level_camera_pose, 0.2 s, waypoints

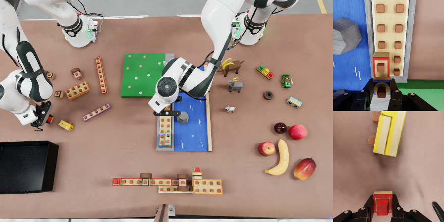R -665 1033 320, 0 100 0, -24 0 -97, 31. L -8 964 394, 1 97 25, -100 0 1, 31. Camera 1047, -2 94 33, 100 2 0
R334758330500600500476500403031 L498741349501597525400500501031

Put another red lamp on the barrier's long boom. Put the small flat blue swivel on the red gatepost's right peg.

R334758330500600500476500403000 L499741349501597525400501502000
